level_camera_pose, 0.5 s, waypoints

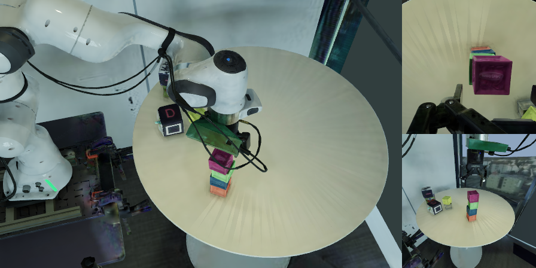R 58 968 636, -1 100 0, -90 -1 45, 87. Camera 1216, 0 81 58, 100 0 0
R514742409499600500410499545087

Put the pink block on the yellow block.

R514756409499600500410499544088
